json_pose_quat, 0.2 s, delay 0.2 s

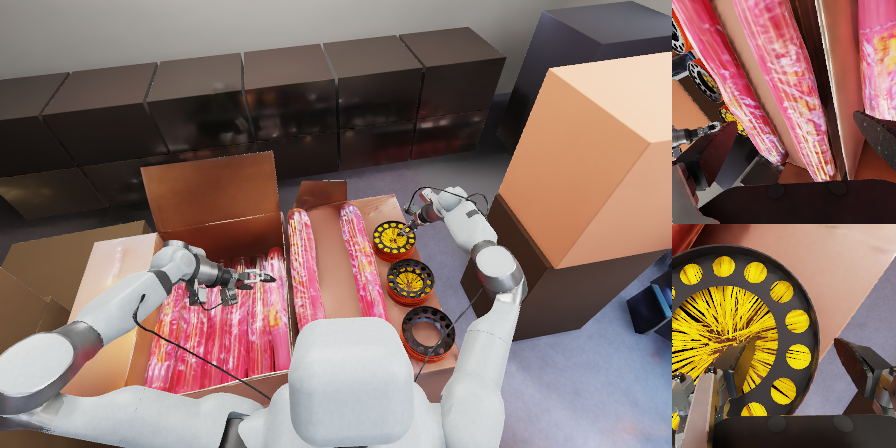R 757 -253 794, 35 33 -88, 71 -70 2, 74. L 441 243 934, 29 -59 -75, 13 80 -58, 99. Camera -117 3 1839, 66 1 -75, -2 -100 -3
{"right": {"position": [0.757, -0.253, 0.794], "rotation": [0.089, -0.892, -0.377, -0.232], "gripper": 0.074}, "left": {"position": [0.441, 0.243, 0.934], "rotation": [0.161, 0.017, 0.936, -0.313], "gripper": 0.099}}

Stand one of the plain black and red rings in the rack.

{"right": {"position": [0.758, -0.254, 0.790], "rotation": [0.093, -0.893, -0.374, -0.233], "gripper": 0.000}, "left": {"position": [0.418, 0.283, 0.955], "rotation": [0.167, 0.019, 0.925, -0.341], "gripper": 0.100}}
